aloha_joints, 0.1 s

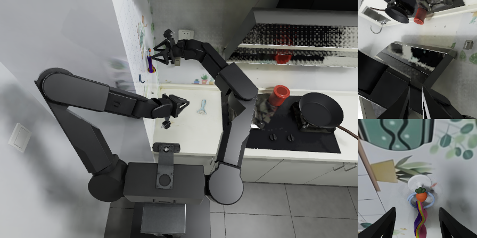R joints -101 15 89 -52 -108 47 29, 559 91 588, 6 97 -25, 100 -6 -1, 53. L joints -34 -162 53 129 -14 -10 -20, 335 -59 529, 50 -77 -40, 70 63 -34, 15. Camera -185 -45 1271, 51 1 -86, 5 -100 1
[-0.589, -2.825, 0.924, 2.252, -0.253, -0.171, -0.346, 0.15, -1.768, 0.253, 1.557, -0.910, -1.879, 0.814, 0.504, 0.53]

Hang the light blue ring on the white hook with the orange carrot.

[-0.589, -2.823, 0.928, 2.250, -0.253, -0.167, -0.346, 0.17, -1.779, 0.317, 1.548, -0.928, -1.894, 0.835, 0.517, 0.54]
